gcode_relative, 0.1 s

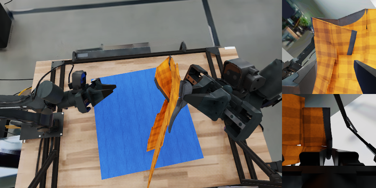R -135 -78 642, -3 88 47, -83 -28 48, 12. L 4 96 397, 4 -97 23, -66 14 74, 43. Camera -256 12 966, 38 -2 -92, -9 -100 -2

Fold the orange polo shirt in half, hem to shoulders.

T1 G91 G1 X0.0 Y0.0 Z0.0 A0.0 B0.0 C0.0 S0.0
T2 G91 G1 X-12.0 Y-12.8 Z11.5 A-2.8 B-1.6 C-1.2 S43.5
